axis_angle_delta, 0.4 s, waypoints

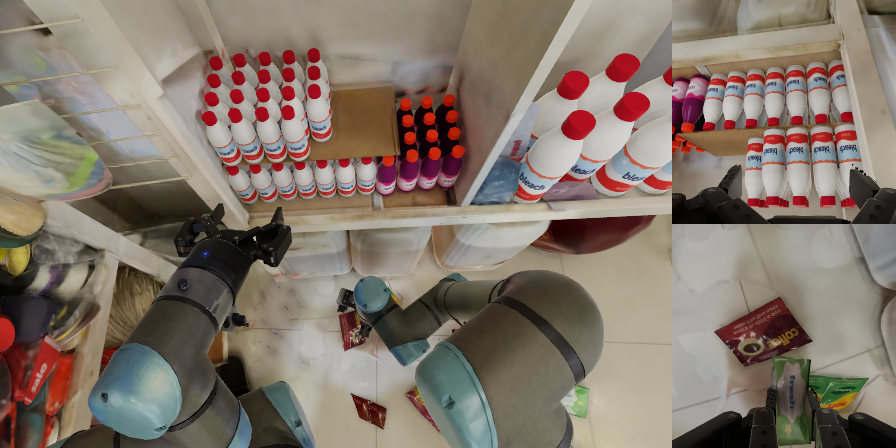R 323 108 143, 0 -1 -100, 98 -21 0, 25. L 375 307 731, 84 0 -54, -1 100 -1, 88. Camera 166 111 1253, 36 11 -93, 13 -99 -7

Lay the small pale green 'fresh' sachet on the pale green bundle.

right position: 6.9 -17.1 -4.0; rotation: -0.17 0.04 -0.98 15.2; gripper: 1.5
